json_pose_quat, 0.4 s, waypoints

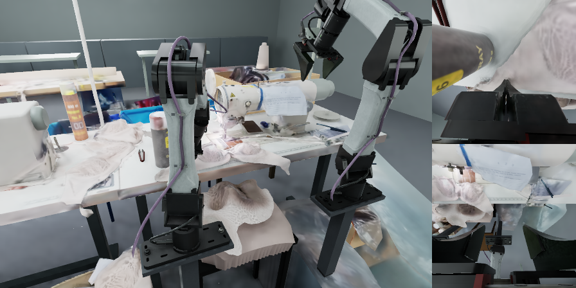R 278 -289 313, 48 0 -88, 0 -100 0, 87. L 329 173 24, 45 20 -87, -12 -95 -29, 0. Camera -394 322 480, 83 -31 -46, -35 -94 0
{"right": {"position": [0.278, -0.289, 0.313], "rotation": [0.002, -0.968, -0.001, -0.249], "gripper": 0.087}, "left": {"position": [0.329, 0.173, 0.024], "rotation": [0.128, -0.962, 0.094, -0.220], "gripper": 0.000}}

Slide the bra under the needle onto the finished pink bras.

{"left": {"position": [0.312, 0.190, 0.022], "rotation": [0.155, -0.956, 0.115, -0.220]}}
